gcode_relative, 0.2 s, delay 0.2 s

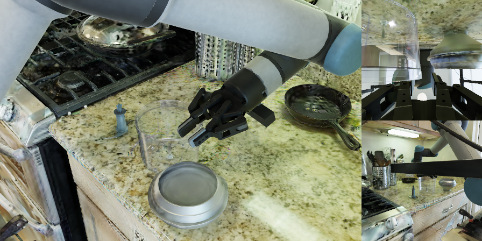R 459 -24 112, -93 9 -37, -10 -99 1, 29. Camera 86 -433 552, 52 61 -60, 76 -64 0

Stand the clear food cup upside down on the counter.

G91 G1 X-0.2 Y-0.1 Z0.4 A0.0 B0.0 C0.0 S0.0
